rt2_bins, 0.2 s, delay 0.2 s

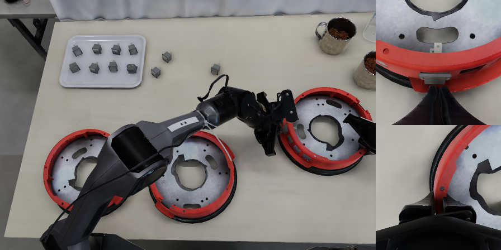R 281 -376 57, -3 0 -100, 63 77 -2, 9. L 322 -163 55, 6 -55 -84, -99 -11 -1, 2. Camera 0 1 853, 38 8 -92, 6 -100 -7

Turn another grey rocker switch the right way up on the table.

0 128 128 128 128 128 128 249 128 128 128 128 128 128 251
